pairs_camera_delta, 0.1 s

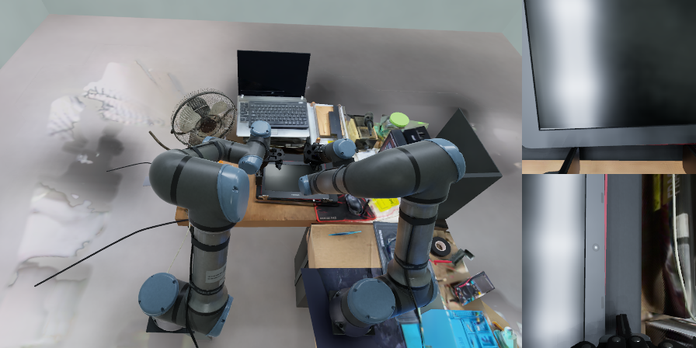R 223 -71 1326, -27 7 96, 3 -100 8, 0. L -8 13 1279, -3 56 83, -3 82 -56, 87. Camera 1096, 3 -57 -82

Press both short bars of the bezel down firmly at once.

L: position x=+0 y=-2 z=-2 rotation rx=+0.2 ry=+0.2 rz=+0.2 grip=+1
